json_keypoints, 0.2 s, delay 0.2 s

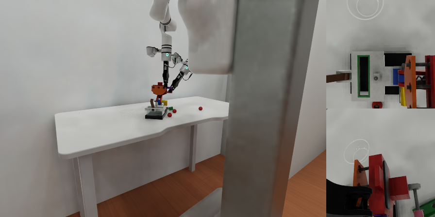R 385 -85 125, 16 57 -81, 63 -69 -35, 11. L 343 -16 166, -7 7 -100, 67 -73 -10, 4. Camera -428 576 273, 78 -58 -24, -60 -80 0
{"right": {"points": [365.5, -152.9, 222.2, 375.3, -74.2, 130.9, 395.1, -95.7, 119.8]}, "left": {"points": [351.5, -24.2, 285.5, 351.4, -24.7, 164.9, 335.0, -6.7, 167.3]}}

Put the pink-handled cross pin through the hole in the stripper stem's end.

{"right": {"points": [367.2, -150.5, 222.3, 380.6, -75.6, 129.0, 393.3, -89.4, 121.9]}, "left": {"points": [351.5, -24.3, 285.5, 349.9, -23.1, 165.1, 336.5, -8.4, 167.1]}}
